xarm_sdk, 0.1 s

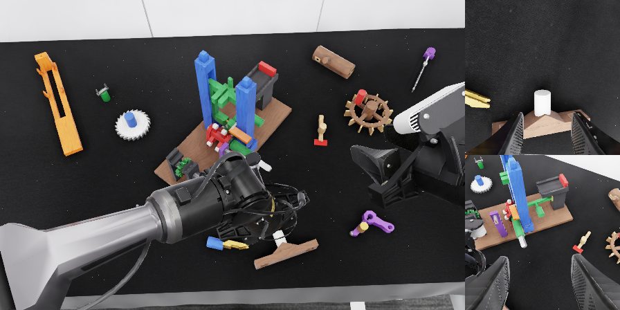R 224 -177 295, 67 41 -62, 50 -86 -2, 47. L 199 -62 80, 10 -26 -96, 27 -92 28, 37. Camera 2 -3 704, 47 0 -88, -4 -100 -2
right.set_servo_cartesian([223.7, -176.7, 295.3, -177.8, -51.8, 28.5])
right.set_gripper_position(401)
left.set_servo_cartesian([198.6, -62.0, 80.5, 163.6, -1.4, 17.0])
left.set_gripper_position(316)

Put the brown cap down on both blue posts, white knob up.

right.set_servo_cartesian([223.7, -176.6, 295.2, -177.6, -51.8, 28.4])
right.set_gripper_position(404)
left.set_servo_cartesian([191.7, -63.9, 67.0, 165.0, -0.7, 16.5])
left.set_gripper_position(318)
